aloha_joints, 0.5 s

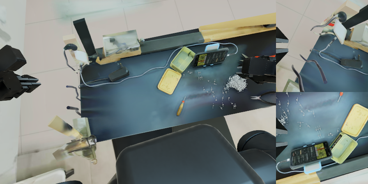R joints 54 -46 -59 -156 16 42 83, 252 -401 199, 36 7 -93, 89 -32 32, 15. L joints 30 89 44 -134 28 61 -68, 372 342 245, 21 -24 -95, -93 -34 -12, 11. Camera 152 32 748, 21 -5 -98, -24 -97 0
[0.522, 1.562, 0.775, -2.342, 0.485, 1.063, -1.179, 0.10, 0.942, -0.798, -1.025, -2.716, 0.281, 0.740, 1.455, 0.14]

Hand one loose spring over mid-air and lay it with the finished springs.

[0.822, 2.026, 0.955, -2.226, 1.261, 0.972, -0.449, 0.10, 1.140, -1.043, -0.916, -2.585, 0.448, 0.250, 1.365, 0.10]
